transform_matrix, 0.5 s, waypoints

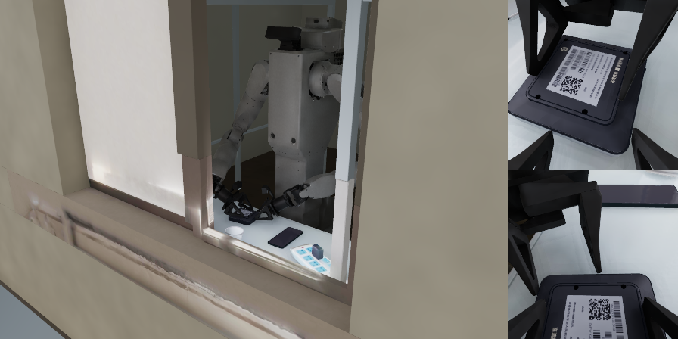R 372 -16 36, -21 88 -44, 98 21 -4, 78. L 332 25 20, 46 -71 -53, -85 -52 -3, 64. Camera 1693 1200 888, -70 -62 -34, -66 75 0
right matrix: -0.053 0.977 -0.207 0.372 0.435 0.209 0.876 -0.016 0.899 -0.044 -0.436 0.036; gripper: 0.078
left matrix: 0.254 -0.853 0.456 0.332 -0.470 -0.521 -0.713 0.025 0.846 -0.033 -0.533 0.020; gripper: 0.064

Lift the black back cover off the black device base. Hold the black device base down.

right matrix: -0.053 0.977 -0.205 0.367 0.438 0.207 0.875 -0.006 0.898 -0.044 -0.439 0.050; gripper: 0.071
left matrix: 0.255 -0.852 0.457 0.333 -0.471 -0.522 -0.711 0.026 0.845 -0.034 -0.534 0.019; gripper: 0.063
